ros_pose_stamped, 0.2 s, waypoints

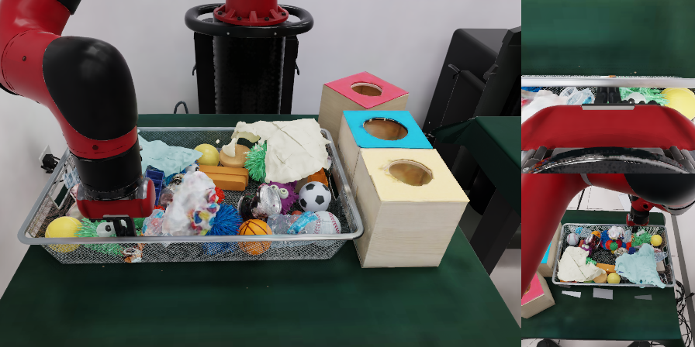R 732 -225 56, 0 1 -100, -1 -100 -1, 0. Camera 1177 -68 521, -79 8 -61, 7 100 4
pose: {position: {x: 0.7321, y: -0.2251, z: 0.0562}, orientation: {x: -1.000, y: 0.004, z: 0.000, w: 0.003}}
gripper: {position: 0.0000}

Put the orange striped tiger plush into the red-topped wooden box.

pose: {position: {x: 0.7304, y: -0.2319, z: 0.0561}, orientation: {x: -1.000, y: 0.004, z: -0.001, w: 0.001}}
